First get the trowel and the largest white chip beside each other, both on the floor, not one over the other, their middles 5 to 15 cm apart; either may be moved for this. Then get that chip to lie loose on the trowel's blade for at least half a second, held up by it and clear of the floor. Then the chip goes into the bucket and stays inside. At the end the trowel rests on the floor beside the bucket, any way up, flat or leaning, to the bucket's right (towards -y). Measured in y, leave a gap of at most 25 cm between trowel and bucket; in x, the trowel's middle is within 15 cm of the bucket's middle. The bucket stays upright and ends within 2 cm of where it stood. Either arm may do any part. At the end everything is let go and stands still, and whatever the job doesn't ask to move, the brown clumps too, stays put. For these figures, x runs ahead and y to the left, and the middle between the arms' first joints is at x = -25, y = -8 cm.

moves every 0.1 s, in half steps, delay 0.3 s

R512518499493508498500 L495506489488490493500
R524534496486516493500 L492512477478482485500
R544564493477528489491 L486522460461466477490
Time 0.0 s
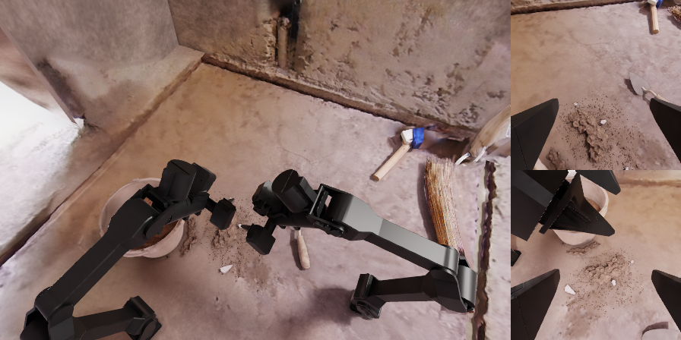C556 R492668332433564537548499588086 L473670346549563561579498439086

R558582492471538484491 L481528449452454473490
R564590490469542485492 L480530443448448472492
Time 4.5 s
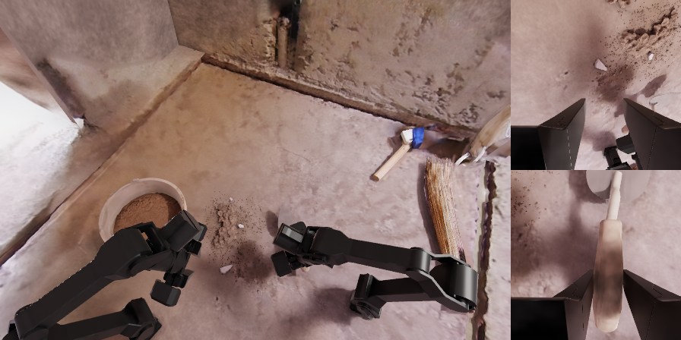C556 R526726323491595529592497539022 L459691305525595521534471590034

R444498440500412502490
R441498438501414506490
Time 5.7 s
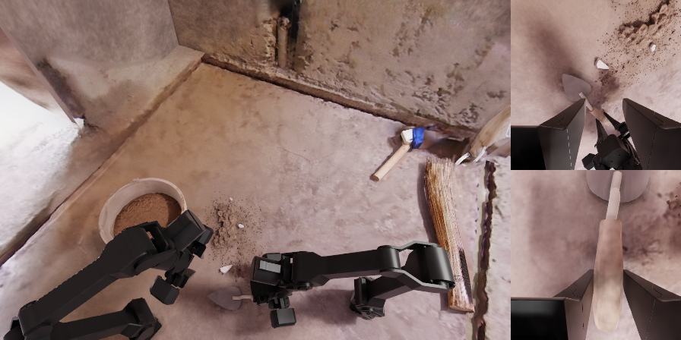C556 R503735295468595497488499599022 L460693306524595519552471580034

R498496499500500500522 L520534507510594522500
R498490499 L520534507510594522500
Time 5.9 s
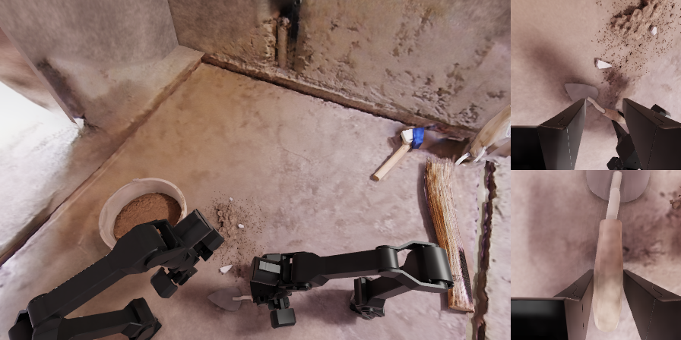C556 R503735295468595497488499599022 L461695306522596518570472566034

R499492502497502513500 L520534507509594518500
R502496500494502526500 L522534507506596517500
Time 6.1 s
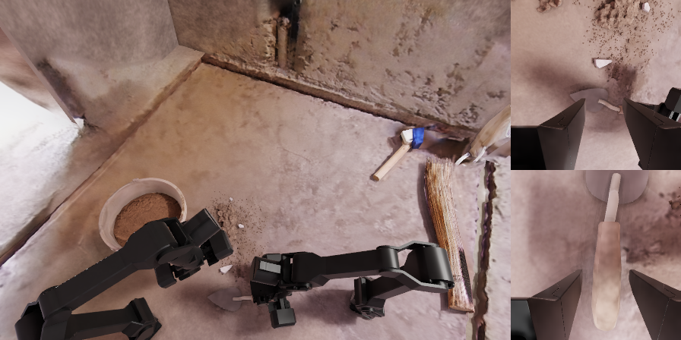C556 R503735295467594497488499599044 L464698307520597515589475539034

R504498499493500537500 L521534509504596517500
R504498499493500545500 L522532507504596517500
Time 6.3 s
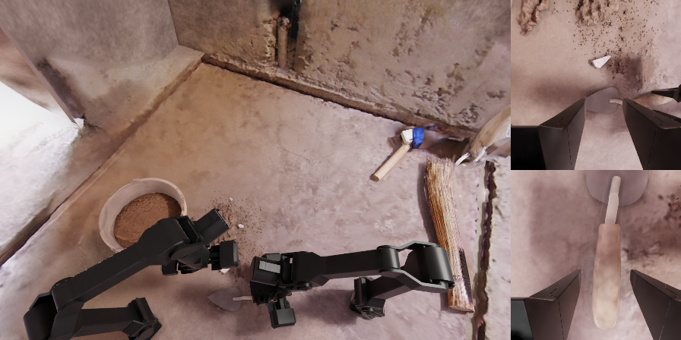C556 R502734295466594496488499599046 L466703308517598511599483499034

R502496501494500549500 L518534508501590514500
R504496501494500549500 L515538509499584513500
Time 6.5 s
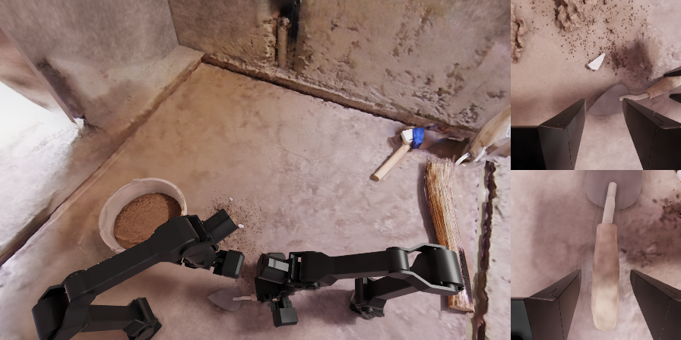C556 R503734295456590495489500599046 L468706309514599507593489466034

R504496501496498540500 L507542513500570510500
R504498501498498533500 L503546512500560508500
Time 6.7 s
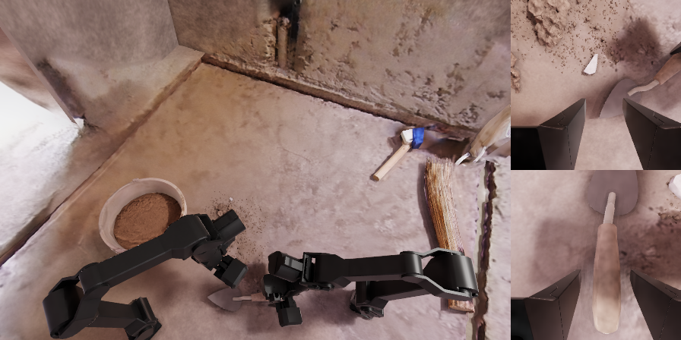C556 R503733295443581492489501599046 L470709310511599504578494437034

R502498500500500518500 L495552514499544506500
R501500498499500506500 L489552515499534504500
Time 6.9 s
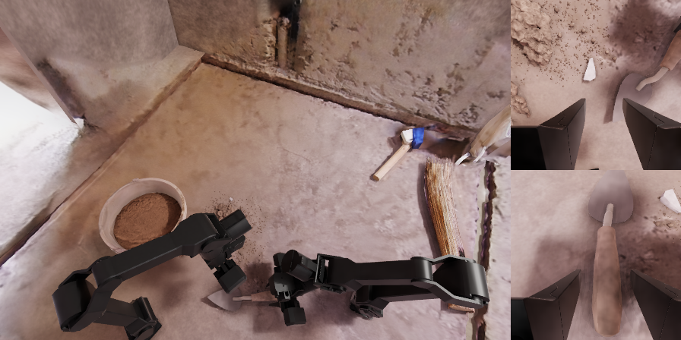C556 R503733295430571491489502599046 L472713311508600501557497418034

L486548512500518502500
L484544510
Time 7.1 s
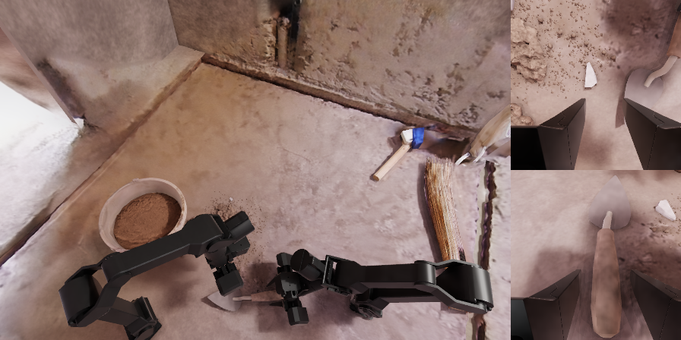C556 R503733295423563490488501599046 L472718312506600500541497409034

L489524507
L497508503
